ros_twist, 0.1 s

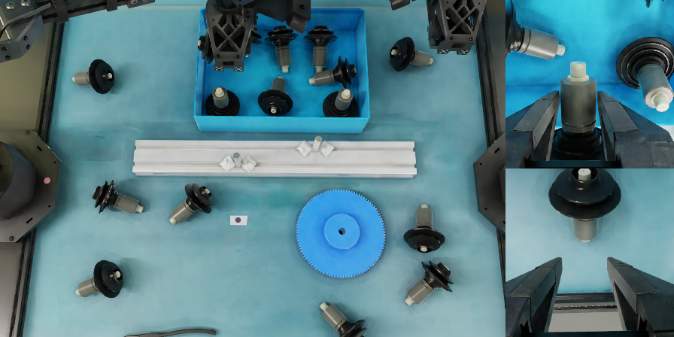R 255 -291 105, 0 1 -100, 100 -4 0, 34. L 223 59 108, -1 2 -100, -100 2 1, 24. Camera -184 3 801, 27 3 -96, 1 -100 -2

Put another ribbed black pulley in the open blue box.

right_twist: {linear: {x: 0.000, y: 0.000, z: 0.000}, angular: {x: 0.00, y: 0.00, z: 0.00}}
right_gripper: {position: 0.034}
left_twist: {linear: {x: 0.001, y: -0.003, z: -0.003}, angular: {x: 0.00, y: 0.00, z: 0.00}}
left_gripper: {position: 0.000}
